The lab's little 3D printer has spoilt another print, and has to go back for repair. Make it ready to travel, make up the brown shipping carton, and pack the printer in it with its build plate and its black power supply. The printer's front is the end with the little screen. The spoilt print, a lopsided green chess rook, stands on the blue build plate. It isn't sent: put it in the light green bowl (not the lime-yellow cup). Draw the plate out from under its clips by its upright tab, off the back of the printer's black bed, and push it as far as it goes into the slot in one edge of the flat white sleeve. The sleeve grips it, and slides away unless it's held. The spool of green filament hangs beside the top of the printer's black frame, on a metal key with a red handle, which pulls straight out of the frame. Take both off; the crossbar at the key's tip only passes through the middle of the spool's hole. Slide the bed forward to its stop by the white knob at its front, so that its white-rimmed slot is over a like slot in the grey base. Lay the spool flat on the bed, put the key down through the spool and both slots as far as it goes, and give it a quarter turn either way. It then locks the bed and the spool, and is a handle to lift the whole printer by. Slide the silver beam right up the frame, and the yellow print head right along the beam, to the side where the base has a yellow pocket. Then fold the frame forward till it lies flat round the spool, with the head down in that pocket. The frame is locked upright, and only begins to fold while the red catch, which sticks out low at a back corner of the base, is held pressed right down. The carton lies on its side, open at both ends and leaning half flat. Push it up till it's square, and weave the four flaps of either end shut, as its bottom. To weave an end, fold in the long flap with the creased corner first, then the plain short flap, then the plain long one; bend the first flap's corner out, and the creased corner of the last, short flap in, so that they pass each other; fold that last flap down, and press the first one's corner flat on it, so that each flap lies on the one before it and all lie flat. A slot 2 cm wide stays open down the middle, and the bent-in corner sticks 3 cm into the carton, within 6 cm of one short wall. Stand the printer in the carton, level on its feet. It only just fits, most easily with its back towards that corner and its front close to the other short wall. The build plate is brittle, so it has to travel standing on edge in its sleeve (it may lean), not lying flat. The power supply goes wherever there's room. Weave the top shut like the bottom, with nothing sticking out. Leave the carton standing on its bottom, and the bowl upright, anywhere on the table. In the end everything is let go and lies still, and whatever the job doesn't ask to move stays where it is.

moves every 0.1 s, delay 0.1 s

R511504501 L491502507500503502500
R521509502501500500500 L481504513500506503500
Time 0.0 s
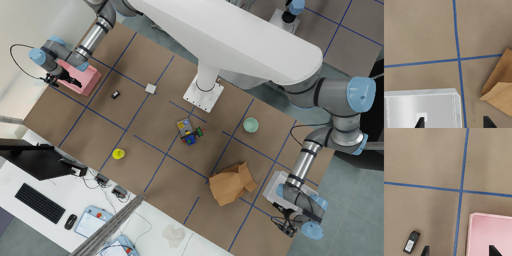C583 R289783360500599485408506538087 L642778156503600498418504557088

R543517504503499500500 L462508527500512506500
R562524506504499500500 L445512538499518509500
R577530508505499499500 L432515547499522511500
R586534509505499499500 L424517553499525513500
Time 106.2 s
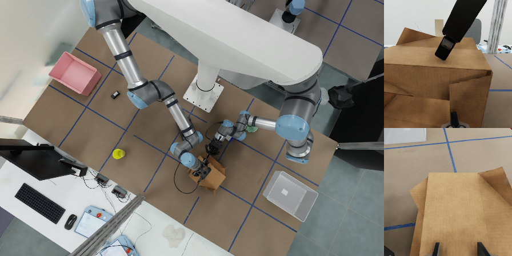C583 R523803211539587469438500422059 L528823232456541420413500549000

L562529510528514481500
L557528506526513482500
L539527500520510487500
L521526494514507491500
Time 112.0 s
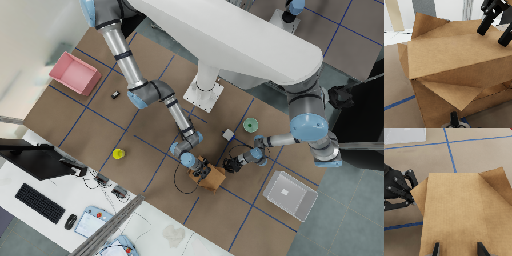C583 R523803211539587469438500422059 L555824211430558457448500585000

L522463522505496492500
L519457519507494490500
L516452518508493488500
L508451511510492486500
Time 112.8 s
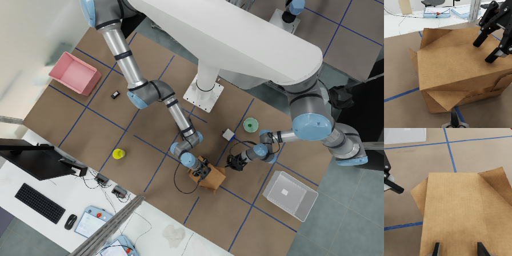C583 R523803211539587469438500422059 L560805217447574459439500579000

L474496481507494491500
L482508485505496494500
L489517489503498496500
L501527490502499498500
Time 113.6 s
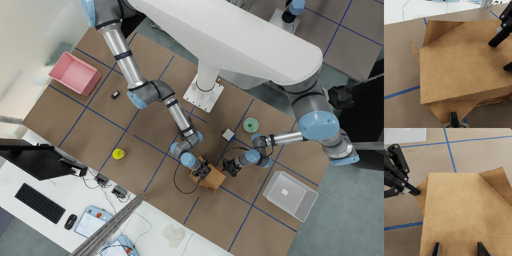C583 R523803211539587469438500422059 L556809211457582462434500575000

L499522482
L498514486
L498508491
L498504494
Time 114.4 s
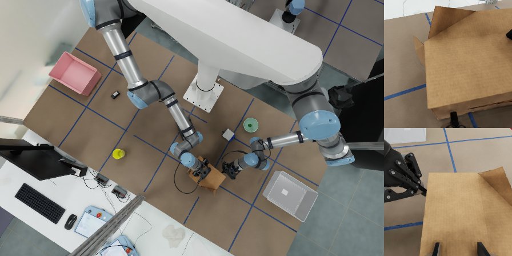C583 R523803211539587469438500422059 L557817206457582463434500575000

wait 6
R499490500 L506496507
R499480500 L512491513
R501472504501506498500 L513480514500499499500
R503464506501512497500 L513471513501498499500
R507463514503526493500 L508451506503497498500
R511464521505538491500 L504433499505496497500
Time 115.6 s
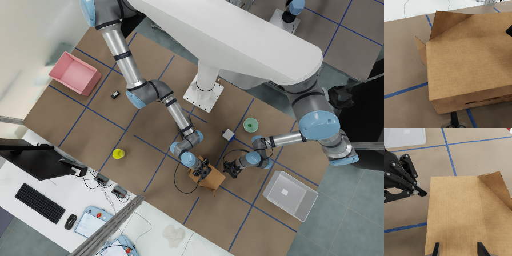C583 R524799212539587469436501423059 L558814208457582462434500575000

R516466529507548488479 L500418493506495497500
R518467534508555487479 L498409489507494496500
R518467536508559486460 L497415486509493496500
R519467538508561485460 L495423484510492495500
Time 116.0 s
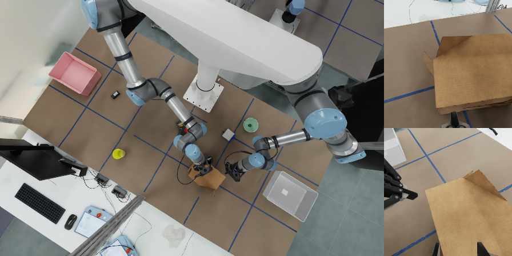C583 R527790218532586460412511453051 L559795207461585465431498572000

R519467538508561485460 L493436479513489494514
R519467539508561485462 L490447474516487493500
R519468538508560485476 L485463462522481490512
R518468537508558486481 L481475451528477487512
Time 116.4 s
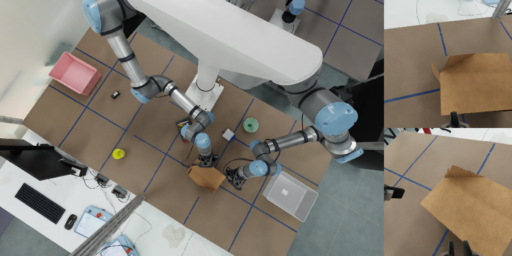C583 R531783227520586453403524503012 L557778202468590470425495566007

R516472531506550488495 L476485438535471484509
R515473526505542490500 L472491429540467481507
R512478519503531492500 L471497431540467482515
R509483513502523494500 L471501435538468483515
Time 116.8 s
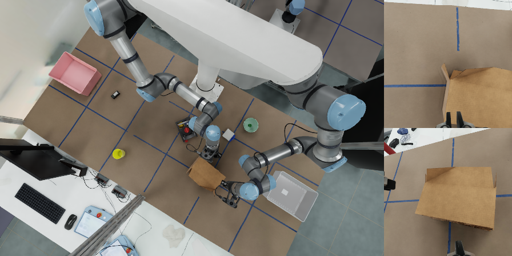C583 R534778235507588453417531545000 L553776188485598490412491546017

R507488508501514496500 L475509448531474487509
R506491504500508497500 L479518459525479490508
R505493501500504498500 L484536468519483492500
R504494500 L487552473516486493500
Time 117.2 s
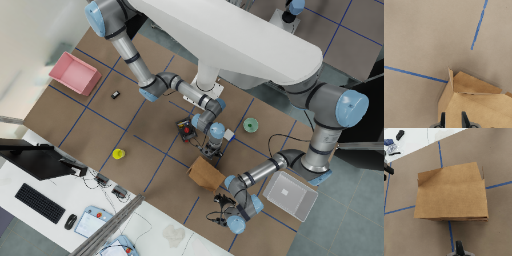C583 R535775238504588454425533557000 L547777175495599514403492524028

R503494499 L490569478513489494500
R503494499 L491582482511491495500
R503495499 L493578487509493496500
R502496499 L495571490507494497500
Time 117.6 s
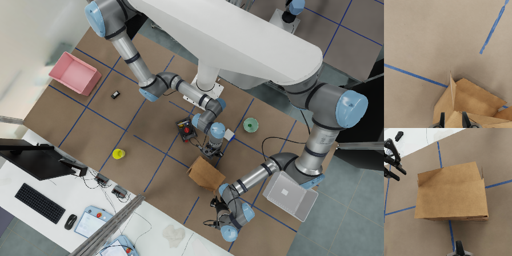C583 R535775238504588454426534559000 L544790168498597526401495512030

R502498499 L496555494505496497500
L497541496504497498500
L498527499503498499500
L499516500
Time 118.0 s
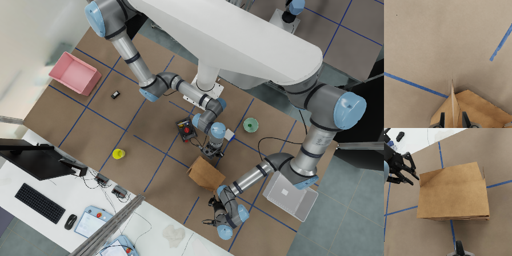C583 R536774238504588453426534558000 L543806165499595531400497507030

R499502500 L499509501
R499502500 L499505501
R499502500 L499503501
R499502500 L499502502
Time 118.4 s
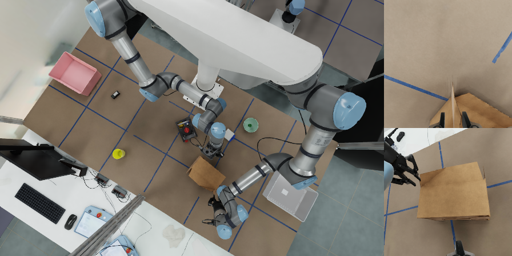C583 R536773238504588453426534558000 L543809165499595532400497506030

L499501502
L500501501
hold
hold
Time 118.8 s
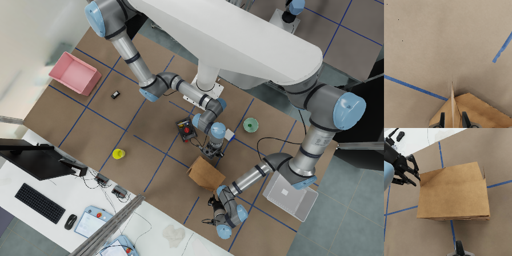C583 R536774238504588453426534558000 L543810165499594533400497506030

hold
L499508502
L498517504500501500500
L497526507
L498533509
L498534510
L499534511
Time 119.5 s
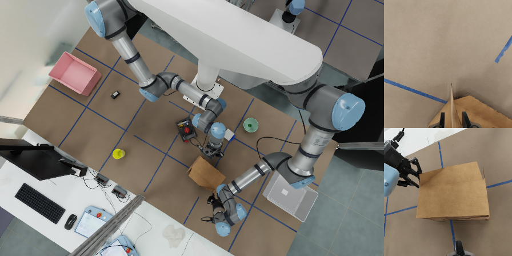C583 R536774238504588453426534558000 L542814166499594533400497507030

L501528509
L502523507
L502515505
L502509502
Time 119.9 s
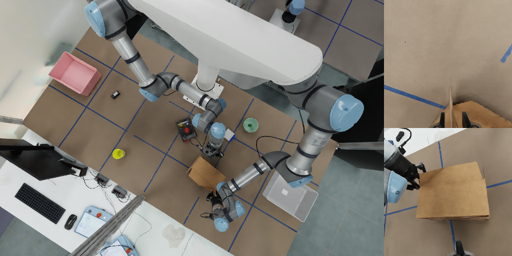C583 R536774238504588453426534558000 L542822169499594533400497507030

L502505501500501500470
L502503500500501500470
L502502500500501500470
L502502500
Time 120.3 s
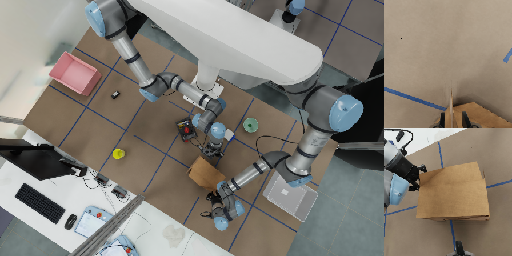C583 R536774238504588453426534558000 L542823170500594533400497507023

L502501500500500500485
hold
hold
hold
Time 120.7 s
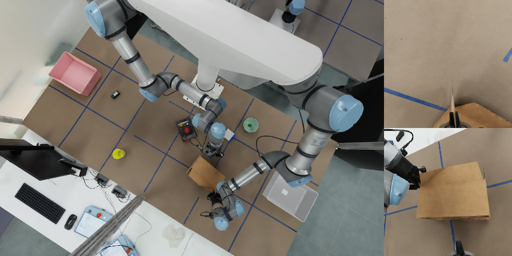C583 R536774238504588453426534558000 L542824170500594533400497508004

hold
hold
L503490504495500504497
L506480507489500509497
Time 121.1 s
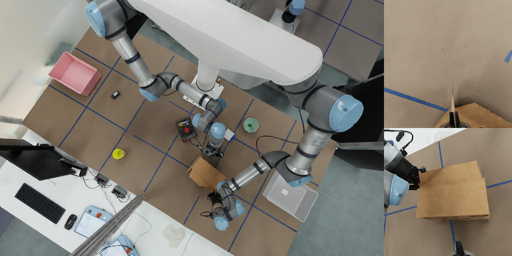C583 R536774238504588453426534558000 L542824170500594533400497508004

L509468512482500515497
L512458516477500520497
L517452522472500524497
L521448527469500527497
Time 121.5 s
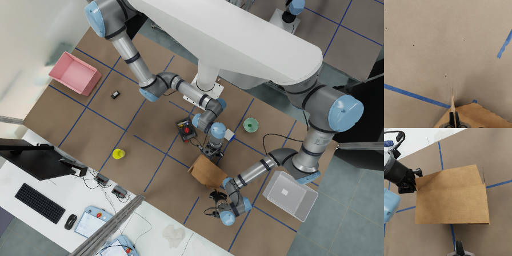C583 R536774238504588453426534558000 L545819172490597521401488509004

L524450534466500530497
L527452538465500531497
L529457542464500532497
L531461544464500533497
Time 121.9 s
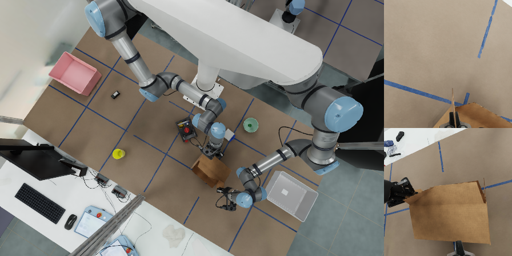C583 R536774238504588453426534558000 L551808179469595493406470516004

L533468546464500533497
L535473548464500533497
L536481548465500533497
L538487548465499533497
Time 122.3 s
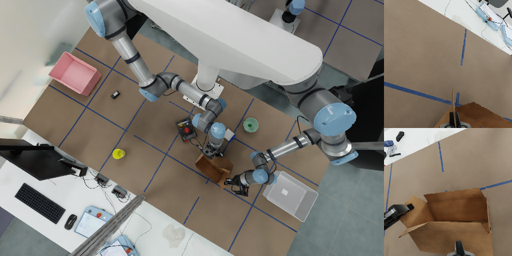C583 R536774238504588453426534558000 L558803188449580469414456527004

L535494544469499530497
L534499539472499527497
L531504533476499523497
L529507529478499521497
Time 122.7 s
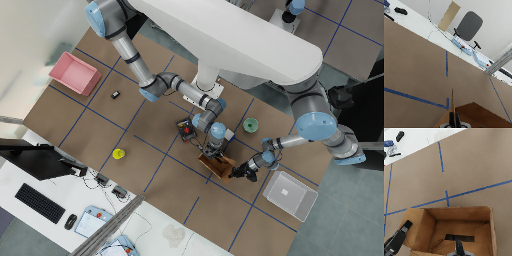C583 R536774238504588453426534558000 L566801200430549448429445544004

L524508523482499516497
L519508518486499513497
L512505512491499509497
L507503508495500505497
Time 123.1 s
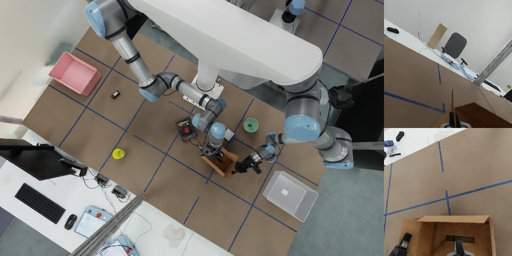C583 R536774238504588453426534558000 L572803207425530442437443553004

L503502504497500503497
L500501502
hold
L498500501
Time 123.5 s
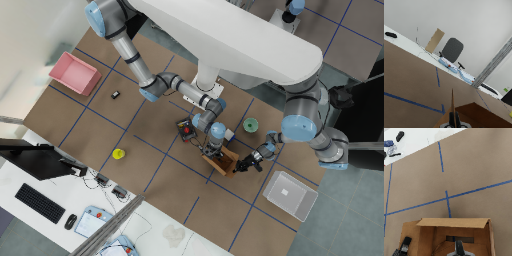C583 R536774238504588453426534558000 L574804208424525441438443554004

L498499501
hold
hold
hold
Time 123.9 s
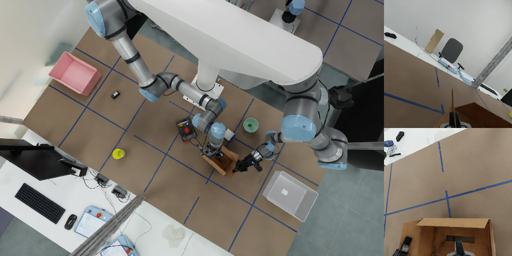C583 R536774238504588453426534558000 L574804208424525440439443555004

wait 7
R500511500
R500523500500501500500
R499547499501502499500
R498570500502504499500
R499580499502504499500
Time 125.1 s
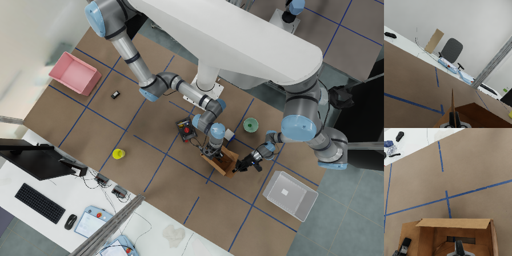C583 R536776237504588453427535559000 L573803208424525440439443555004

R499582498502504499500
R499573494
R498563489
R495542486
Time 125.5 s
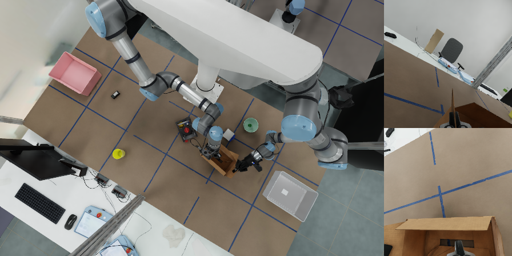C583 R536794236504589454429535561000 L574803208424525440439443555004

R492523482
R485503475
R476491469
R472492466
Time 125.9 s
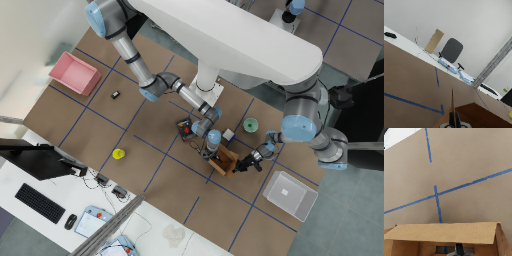C583 R534803232503589455430534562000 L574803208424525440439443555004

R469496465
R473500470
R478504476
R485492487
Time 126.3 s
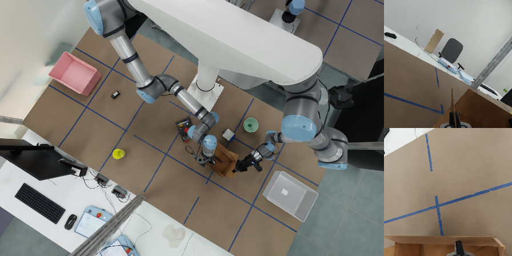C583 R528801224503589455430534562000 L574803208424525440439443555004

R490480496
R490469506 L500500500500500500525
R488462514 L500500500500500500525
R472472526502500501500 L500500500500500500525
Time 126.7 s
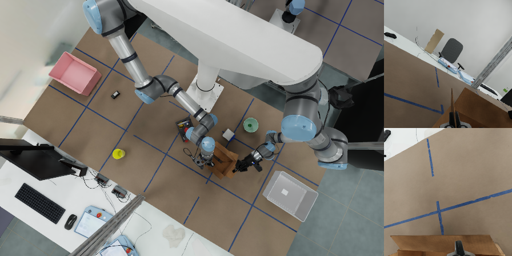C583 R526798221504589454430535562000 L574803208424525440439443555004

R459480535503500501500 L500500500500500500525
R442490545504500501500 L500501500500500500511
R430497553505500501500
R421502559506500500500 L507491497
